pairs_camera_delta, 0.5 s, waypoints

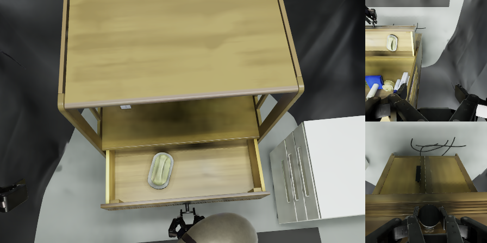R 17 313 1052, -7 -42 90, -100 8 -4, 39. L -350 123 590, -3 -12 99, -100 7 -2, 87. Camera 1170, 0 -34 -94

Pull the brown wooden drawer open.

R: position x=+2 y=+18 z=-7 grip=-39
